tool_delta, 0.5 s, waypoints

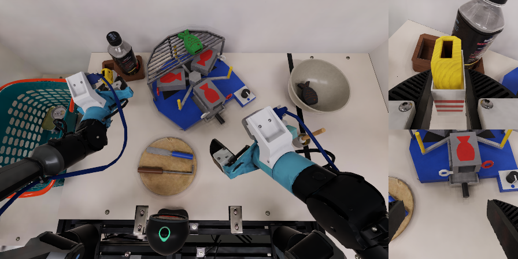R 98 419 120, -36 72 59, 85 0 52, 92. L -254 496 306, -8 44 89, 94 -26 21, 30. Camera 588, 0 95 30, 100 0 0

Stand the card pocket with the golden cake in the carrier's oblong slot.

R504500499500501500501 L500500500500500500494
